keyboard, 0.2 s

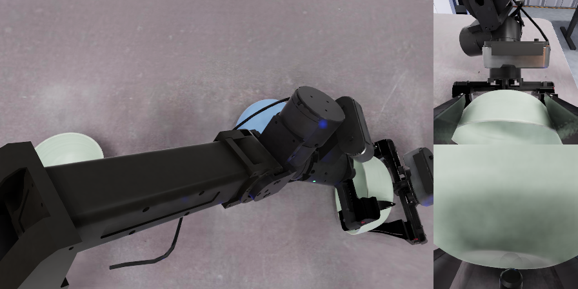R 241 587 217, -80 60 -5, -6 0 100, 89. L 234 482 218, 89 44 4, 5 -2 -100, 89. Camera 604, 0 87 49, 100 0 0

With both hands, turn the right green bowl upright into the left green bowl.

R> d1 x1 L> a2 r3 w1 j1
